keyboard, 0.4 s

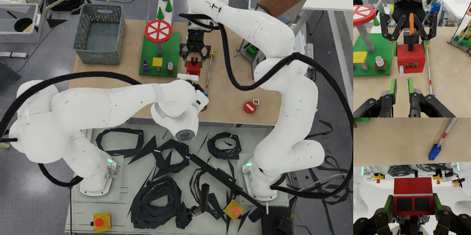R 93 1015 656, -5 67 -74, 100 0 -7, 63. L 66 1000 564, 7 46 88, 100 0 -8, 20. Camera 1178, 1 93 37, 100 -1 0

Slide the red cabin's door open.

R> x40 L> a1 f5 w9
